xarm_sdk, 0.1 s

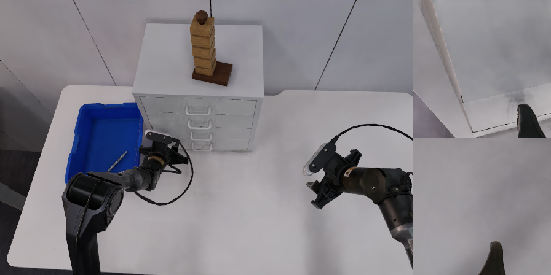R 279 -245 263, 38 24 -89, 75 -65 14, 57. L 461 169 77, 78 -19 -60, -25 -97 -1, 30. Camera 1 7 1014, 46 4 -89, 2 -100 -4
right.set_servo_cartesian([279.5, -245.3, 263.4, 170.9, -25.5, 52.9])
right.set_gripper_position(491)
left.set_servo_cartesian([460.7, 169.4, 77.2, -179.4, -53.0, -14.7])
left.set_gripper_position(257)

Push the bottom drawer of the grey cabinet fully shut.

right.set_gripper_position(500)
left.set_servo_cartesian([413.5, 174.2, 103.4, -179.6, -54.2, -13.8])
left.set_gripper_position(388)
